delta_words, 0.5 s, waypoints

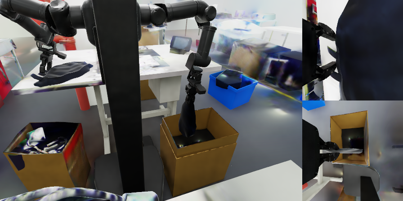R 280 641 1014, -3 100 7, -97 -1 -26, 7. L -819 459 1186, -37 93 -2, 7 1 -100, 85. Camera 465, 0 52 86, 100 0 0

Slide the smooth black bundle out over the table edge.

R left 62 down 91 near 21 ccw 3 tipleft 1 close 7 L right 68 down 4 near 46 tipaway 1 ccw 7 tipright 9 close 1
